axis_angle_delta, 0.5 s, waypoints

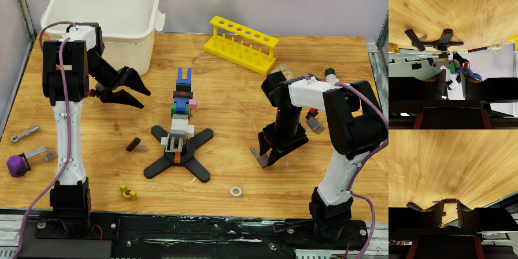R 215 -178 46, 5 0 -100, -86 -51 -4, 30. L 347 174 121, -23 -69 -69, 90 -42 11, 38. Camera -668 0 1199, 64 2 -77, 3 -100 0

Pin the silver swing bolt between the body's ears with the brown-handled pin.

right position: 6.1 -3.1 1.2; rotation: -0.65 -0.69 0.32 29.1; gripper: 0.0
left position: -1.6 5.0 -2.2; rotation: 0.21 -0.69 -0.69 29.4; gripper: 3.8
